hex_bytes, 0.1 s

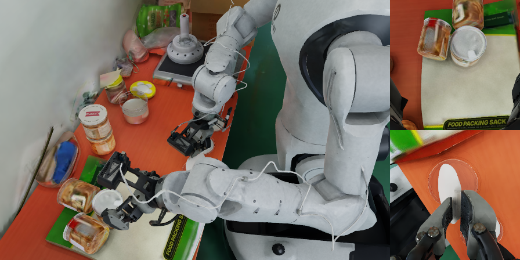R -7 792 584, -24 93 -27, -75 0 66, 8. L -168 658 366, -77 58 28, 34 0 94, 120. Camera 892, 0 76 65, 100 0 0

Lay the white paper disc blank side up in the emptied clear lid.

7F77E6813800800800FFF800800800800800800000
